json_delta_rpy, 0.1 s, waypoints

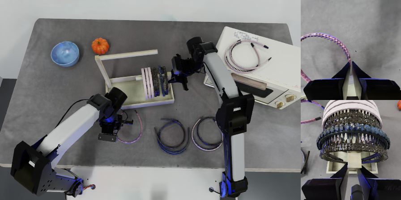R 438 -72 95, -10 64 -76, 99 14 -1, 15. L 239 157 72, 1 1 -100, 14 99 1, 4. Camera 4 0 929, 38 1 -93, 1 -100 -1

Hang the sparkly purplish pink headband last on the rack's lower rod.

{"right": {"position": {"x": 0.5, "y": -0.1, "z": 0.6}, "rotation": {"roll": -0.1, "pitch": 0.2, "yaw": -0.5}, "grip": 0.00}, "left": {"position": {"x": -2.1, "y": 0.0, "z": 3.2}, "rotation": {"roll": -0.1, "pitch": 0.6, "yaw": 0.0}, "grip": 0.00}}
